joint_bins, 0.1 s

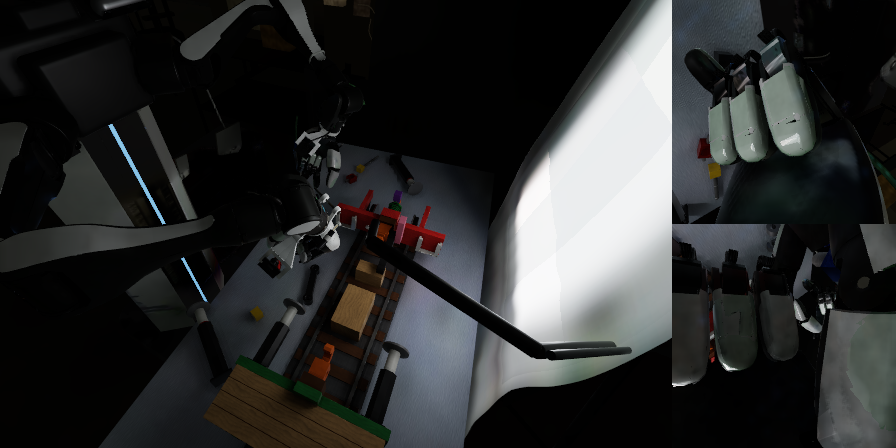R joints 0 -85 80 27 -66 -65, 313 0 171, -92 7 -38, -32 -70 64, 20, tips 39 92 67, 40 46 71, 23 74 8, 39 72 -5, 53 72 -17. L joints 27 -36 53 -20 90 -89, 256 275 110, 49 -18 -85, -83 21 -52, 38, tips 26 -105 75, 31 -40 76, 20 -74 9, 32 -73 -5, 47 -73 -20. Camera 619 -317 679, -32 60 -73, 88 47 0

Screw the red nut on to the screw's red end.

128 128 128 128 128 128 0 128 128 128 128 128 128 128 128 128 128 128 128 128 128 128 135 128 133 131 126 133 117 128 128 128 128 128 128 128 128 128 128 128 128 128 128 128
